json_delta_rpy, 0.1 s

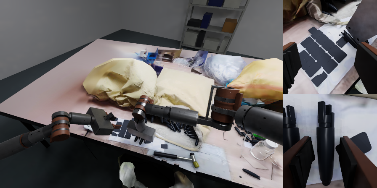R 572 -24 24, 18 -8 -98, -42 -91 0, 27. L 595 125 142, 39 -63 -67, -85 -52 0, 54. Base. Camera 152 -2 751, 74 -2 -67, -1 -100 1

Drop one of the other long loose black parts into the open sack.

{"right": {"position": {"x": -1.0, "y": -1.2, "z": 1.6}, "rotation": {"roll": -0.1, "pitch": 0.2, "yaw": 0.0}, "grip": 0.45}}
